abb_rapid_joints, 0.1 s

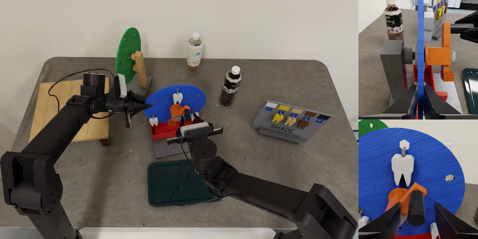R joints 48 92 47 38 34 3, 386 -36 217, 96 22 -15, 22 -97 1, 36. L joints -6 108 84 -23 62 45, 435 97 208, 20 -91 -37, -98 -22 1, 5. Camera 1 3 873, 50 -1 -87, 0 -100 1
T_ROB_R: MoveAbsJ [47.9,92.3,46.6,38.2,34.5,3.3], vmax, fine, tool0;
T_ROB_R: g_MoveTo 36.2;
T_ROB_L: MoveAbsJ [-6.5,108.3,84.1,-22.8,61.5,44.8], vmax, fine, tool0;
T_ROB_L: g_MoveTo 5.2;

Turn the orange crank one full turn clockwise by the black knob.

T_ROB_R: MoveAbsJ [47.8,92.2,46.5,38.4,34.2,3.3], vmax, fine, tool0;
T_ROB_R: g_MoveTo 32.2;
T_ROB_L: g_MoveTo 0.0;
